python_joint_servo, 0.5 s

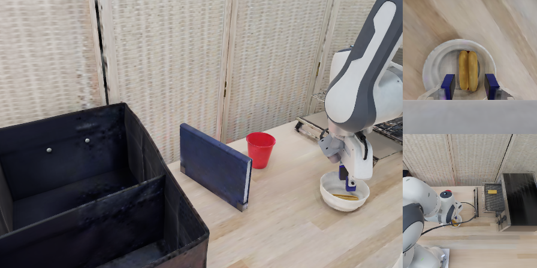R joints -28 2 2 -168 -17 159 -16, 256 -125 72, -20 -2 -98, -77 62 15, 41. Camera -93 517 560, 72 -48 -50, -54 -84 3
arm.servo_j([-0.493, 0.028, 0.033, -2.934, -0.305, 2.770, -0.278])
arm.gripper.move(0.041)

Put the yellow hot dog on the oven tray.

arm.servo_j([-0.465, 0.231, -0.042, -2.877, -0.475, 2.914, -0.146])
arm.gripper.move(0.042)
